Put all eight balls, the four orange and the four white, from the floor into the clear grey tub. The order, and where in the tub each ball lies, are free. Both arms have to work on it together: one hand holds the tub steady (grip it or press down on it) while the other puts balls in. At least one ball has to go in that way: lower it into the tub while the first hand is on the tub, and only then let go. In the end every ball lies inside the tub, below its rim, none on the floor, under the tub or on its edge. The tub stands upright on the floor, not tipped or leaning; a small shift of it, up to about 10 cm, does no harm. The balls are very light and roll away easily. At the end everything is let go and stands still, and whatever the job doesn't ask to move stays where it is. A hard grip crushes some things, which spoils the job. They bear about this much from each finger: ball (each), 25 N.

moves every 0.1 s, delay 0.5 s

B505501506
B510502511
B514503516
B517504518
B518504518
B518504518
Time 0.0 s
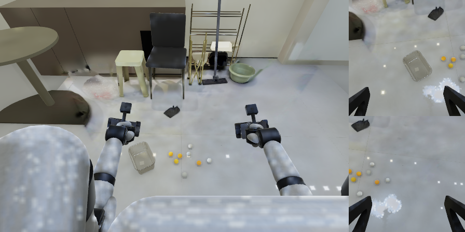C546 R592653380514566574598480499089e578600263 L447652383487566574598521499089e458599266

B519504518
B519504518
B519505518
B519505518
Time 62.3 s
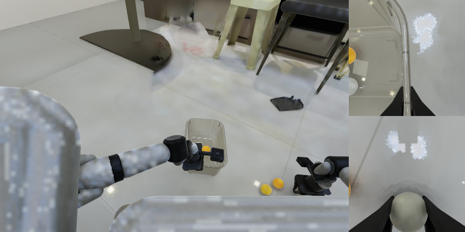C546 R624688318500600508599501490034e602587255 L520662333535594504485510402007e437585283

R490457516504490500500
R485457518503489500500
R487476512502493501500
R497494502
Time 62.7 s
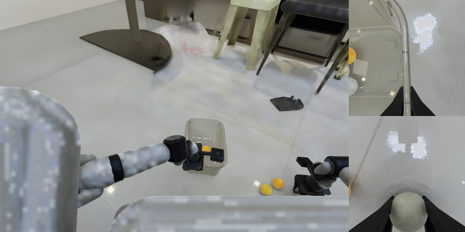C546 R622686319498600508600502491033e603586254 L520662333535594504485510402007e437585283

R503504494
R502504496
R502502498
R502502498
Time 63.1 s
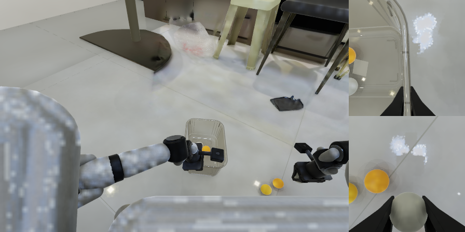C546 R617669327496599515600503505033e608581251 L520662333535594504485510402007e437585283

R502502498
R501502498
R501501499
hold
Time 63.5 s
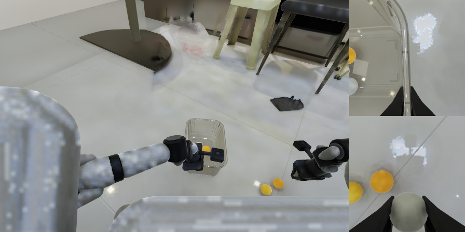C546 R617670326496599514600503505033e608580251 L520662333535594504485510402007e437585283

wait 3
R489491504501496500500
R479482508501491501500
R469479515503488501500
R468483515503489501500
R467487514502490501500
R468486516502489500500
R468483519504489500500
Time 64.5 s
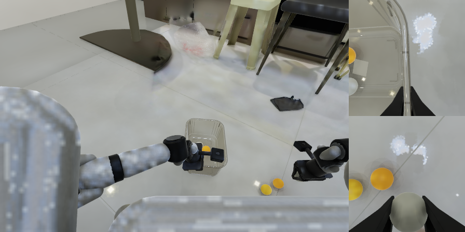C546 R614667326495599514599504509033e609579251 L520662333535594504485510402007e437585283

R469483519504490500500
R468485517503490501500
R466486518503489501500
R467485519504489501500
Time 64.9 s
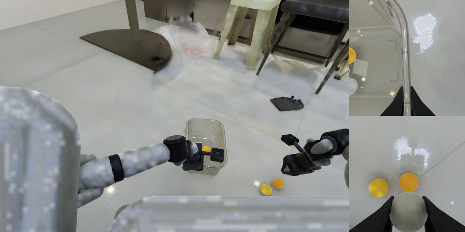C546 R604662330492599514598505521033e610578252 L520662333535594504485510402007e437585283

R466485520504489501500
R464487519504489501500
R464488519504490502500
R464489519504490502500
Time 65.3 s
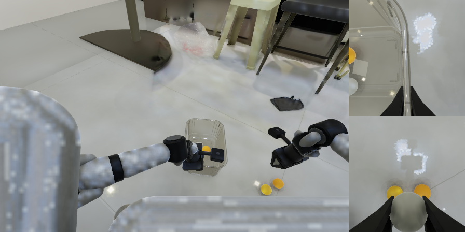C546 R591657335489598515593505536033e609576257 L520662333535594504485510402007e436585283

R464490519504489501500
R465491519504489501500
R467493520504490501500
R466495521504490501500
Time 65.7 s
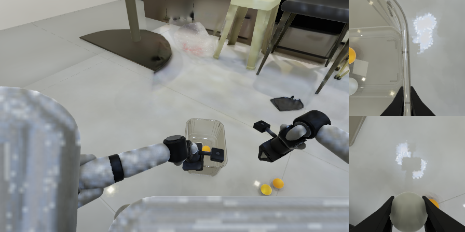C546 R579653341485598516587505548033e607576262 L520662333535594504485510402007e436585283

R464495519504490501500
R464494520504490501500
R464494520504489502500
R464494520504490502500
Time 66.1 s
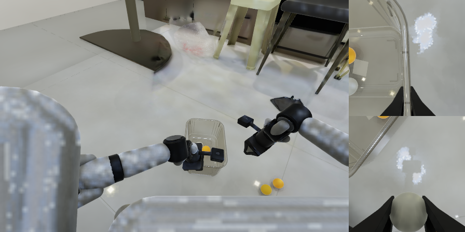C546 R567651345482597517581505559033e604576268 L520662333535594504485510402007e436585283

R464496519504490501500
R463498519503489501500
R464498518503489502500
R467505519504489502500
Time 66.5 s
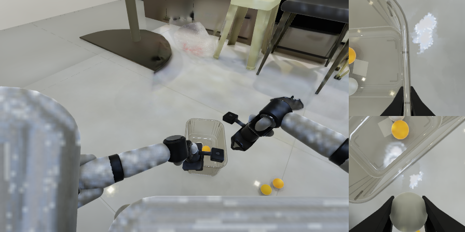C546 R553651352478596516571504570033e599576276 L520662333535594504485510402007e436585283

R469515517504489501500
R471519512503490501500
R476523508502493501500
R483527509502495501500
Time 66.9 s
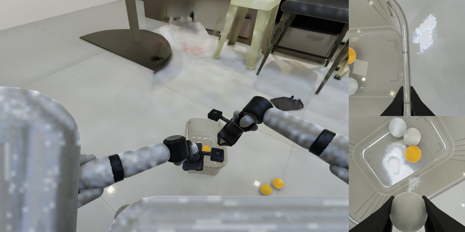C546 R542651357475596516562504578033e593576283 L520662333535594504485510402007e436585283

R487527506501497500500
R487529503
R485534501
R487532500
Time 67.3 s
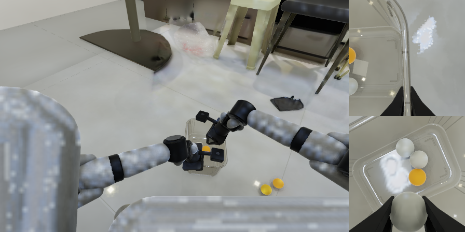C546 R532658362472595515552502585033e586577288 L520662333535594504485510402007e436585283

R490526501
R490515505
R491509505
R492504502501498501521
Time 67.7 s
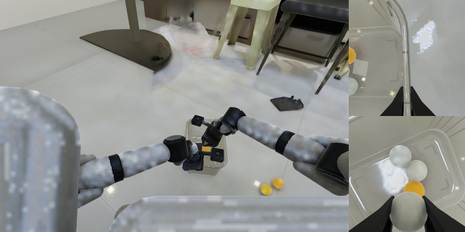C546 R529671365472595516550500587033e578581291 L520662333535594504485510402007e436585283

R495501501501499501521
R496500502501499501513
R496499502
R497499502
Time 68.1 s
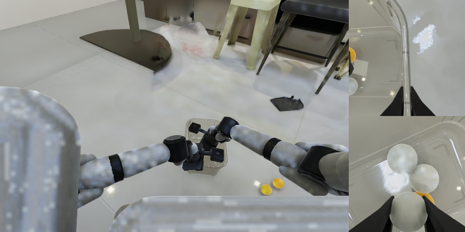C546 R527679365472595516550500587033e572585291 L520662333535594504485510402007e436585283

R497499502
R497499502
R500485500
R502470499
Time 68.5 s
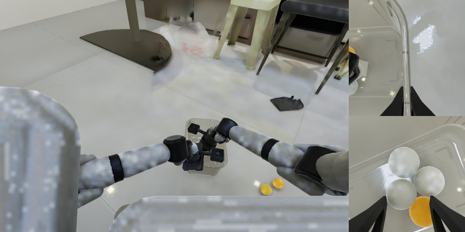C546 R526679365471594516550501587053e571585291 L520662333535594504485510402007e436585283

R506456496
R514447498
R518444497501503498507
R519446494500507497507
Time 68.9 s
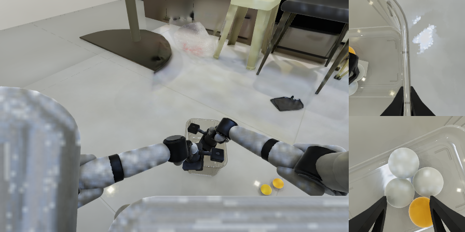C546 R526678365470594516549501587053e574584291 L520662333535594504485510402007e436585283

R530459488499510497505
R540468484498510497500
R544486482498510496500
R539502478497509496500
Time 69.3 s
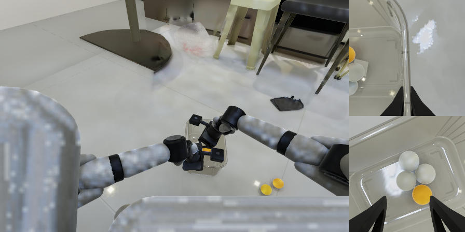C546 R527661363469594515550502587054e582580289 L520662333535594504485510402007e436585283

R532509477497507498500
R531509479497507498500
R534508483499508498500
R531509482498507498500
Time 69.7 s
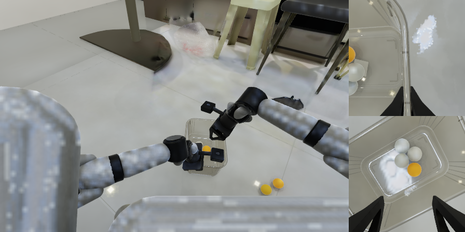C546 R538643360474595518560501580059e593573285 L520662333535594504485510402007e436585283

R531514479497506498500
R530514481498507498500
R529513483499507498500
R527515482498507498500
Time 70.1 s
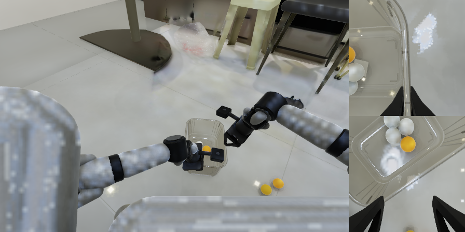C546 R553645352479596519569501572059e601573276 L520662333535594504485510402007e436585283

R528516481498507498500
R528515483498506498500
R527516482498506499500
R529516483498507499500
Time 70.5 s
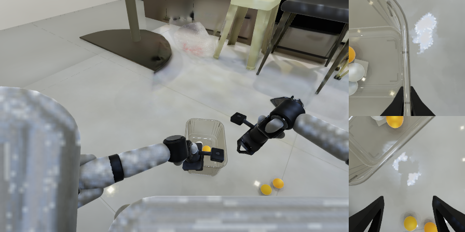C546 R566649345483597518576501565059e606573269 L520662333535594504485510402007e436585283

R530516483498507498500
R529517482498507498500
R532518482498508497500
R531518481497508497500
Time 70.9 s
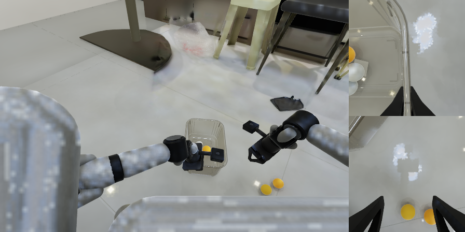C546 R576655339486598517582502558059e609573262 L520662333535594504485510402007e436585283

R530518482498505498500
R527516484499503499500
R525514485498503499500
R518511487
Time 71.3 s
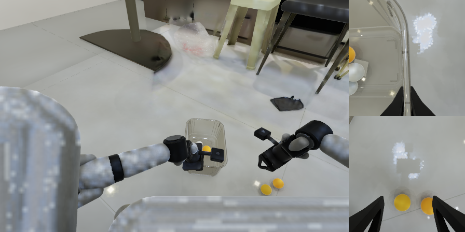C546 R587660334489598517587501549059e611572257 L520662333535594504485510402007e436585283

R514511491
R512511493
R510510494
R508508495
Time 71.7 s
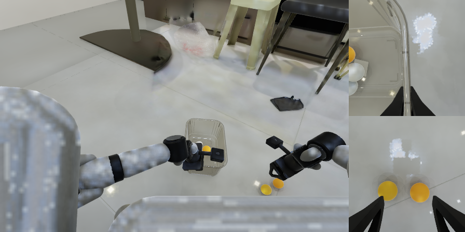C546 R597665329492598516589500545059e612571254 L520662333535594504485510402007e436585283

R507507495
R507507495
R507508495
R507508495
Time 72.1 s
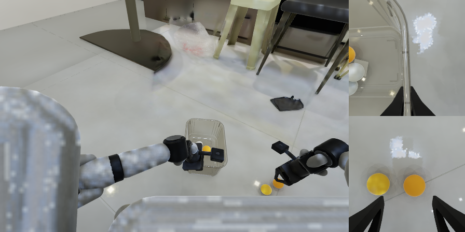C546 R602669326492598515590500544059e613570253 L520662333535594504485510402007e436585283

R505506496
R502504497
R501503498
R501502498
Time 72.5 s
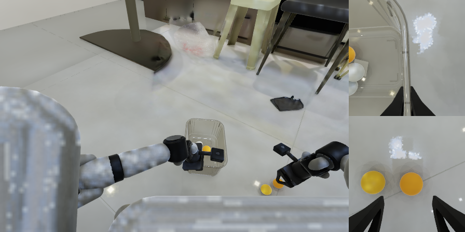C546 R604671325492598516590500544059e613570252 L520662333535594504485510402007e436585283

R501502498
R501502498
R500502498
R500502498
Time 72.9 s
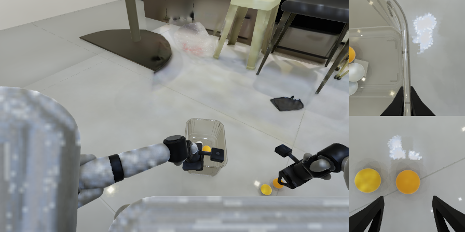C546 R605672324492599515590500544059e613571252 L520662333535594504485510402007e436585283

R500502499
R500502499
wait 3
R500504501500492500500
R500508501500485500500
R501509501500482500500
R504504507502482500500
R503503508502482500500
R503506504500482499500
R501507503500482499500
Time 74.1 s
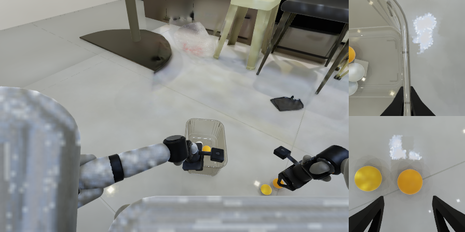C546 R604676322490599513585502553059e613570252 L520662333535594504485510402007e436585283

R500507506501482500500
R498507505501482501500
R498507504500482501500
R498512504500488500500
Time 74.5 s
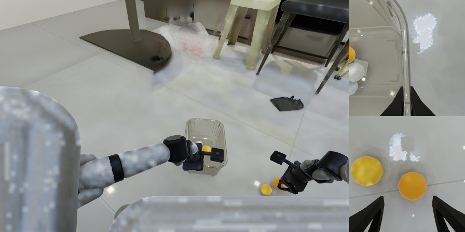C546 R606678323488599511568501573059e613570253 L520662333535594504485510402007e436585283

R497517506501494500500
R494517504501498501495
R494514503500499501495
R496506504500499500492
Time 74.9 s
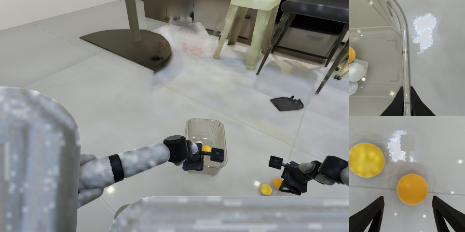C546 R606681323485599508550501587059e612572254 L520662333535594504485510402007e437585283

R498501504500500500492
R499498505501500500492
R499498505501500500492
R499499504501500500492
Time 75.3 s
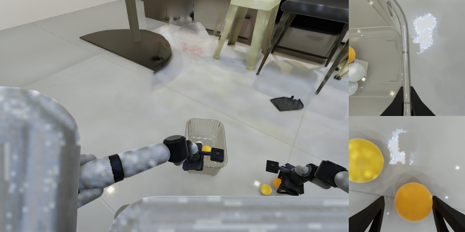C546 R605688324485599507543500590055e609577255 L520662333535594504485510402007e437585283

R500499504501500500492
R500499504501500500492
R499499503500500500492
R499500502500500500492
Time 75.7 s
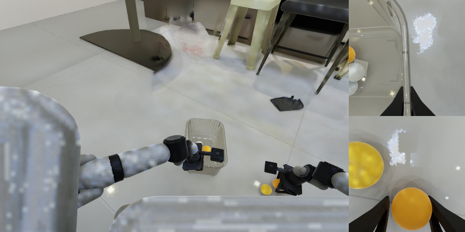C546 R605688324485599507542501591044e608578255 L520662333535594504485510402007e437585283

R500500501500500500492
R500501499500499500495
R500502499500499500506
R497486502
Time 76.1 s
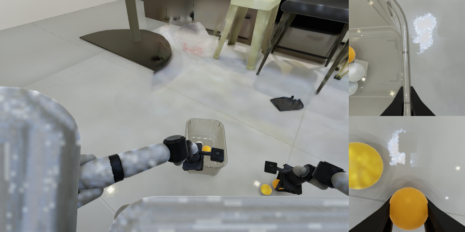C546 R605688324485599507542500591033e608578255 L520662333535594504485510402007e437585283

R494470506
R484459518
R480458525500498500500
R482474519
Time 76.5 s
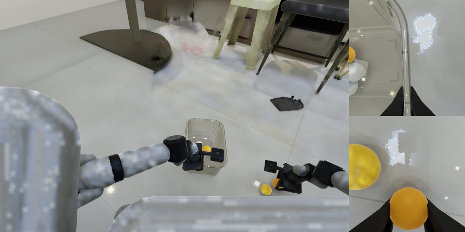C546 R605688325485599507542500591032e608577255 L520662333535594504485510402007e437585283

R493491508
R501503497
R501505493
R501505494
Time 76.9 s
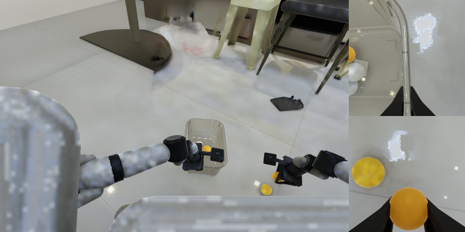C546 R600676329485599507542500591033e611571256 L520662333535594504485510402007e436585283

R500505495
R501504496
R501502498
hold
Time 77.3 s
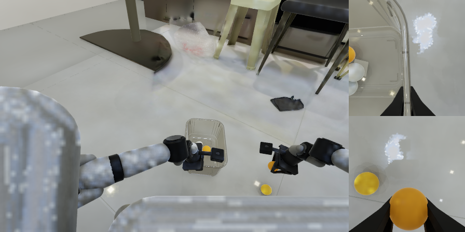C546 R597670335484598509539498592033e612569258 L520662333535594504485510402007e436585283

hold
hold
R493487504
R485474508
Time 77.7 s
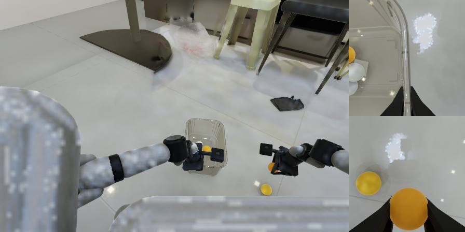C546 R597671334483598508540499592033e612569258 L520662333535594504485510402007e437585283

R470462518502500502500
R463456527503501502500
R464464527504502502500
R466475524504502503500
R467483520503502504500
R465487520503503504500
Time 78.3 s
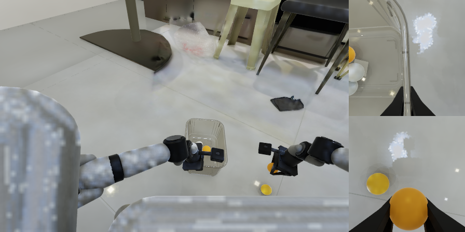C546 R591665334483598506542502591033e612567259 L520662333535594504485510402007e436585283

R463488523504503504500
R464487525505502503500
R465490525504502503500
R466493525504503503500
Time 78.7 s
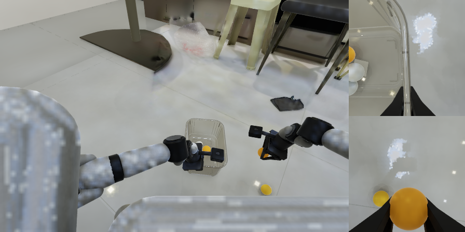C546 R581654342481598509545500589033e612566262 L520662333535594504485510402007e436585283

R467494525504503502500
R468495525504503502500
R467494526505503503500
R469494526505504502500
